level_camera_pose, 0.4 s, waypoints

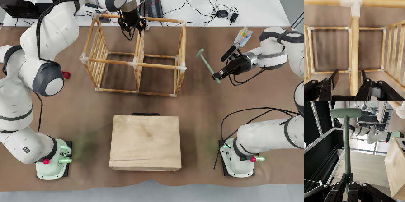R 299 721 458, -86 -15 -49, -19 98 4, 12. L -73 778 754, 12 99 0, 99 -12 -8, 51. Camera 1160, 2 91 42, 100 -2 0
R575680364414485451481598504012 L482695438512599500599488492051

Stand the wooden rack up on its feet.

R575680364414485451481598504000 L486711438511599499599489491051
